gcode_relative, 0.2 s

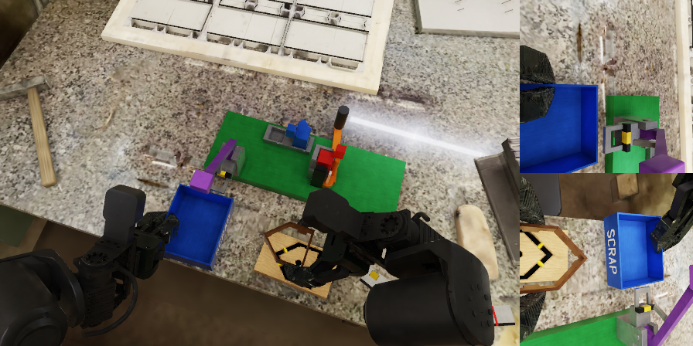R 364 40 95, 4 59 -80, 100 -8 0, 74. L 362 281 62, 69 1 -73, -1 -100 -2, 3. Camera 168 42 796, 41 12 -90, 27 -96 0

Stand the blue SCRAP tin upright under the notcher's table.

T1 G91 G1 X10.9 Y41.3 Z0.9 A2.0 B-0.6 C1.5 S32.7
T2 G91 G1 X12.9 Y-27.3 Z-11.9 A-0.3 B0.1 C-0.3 S0.0
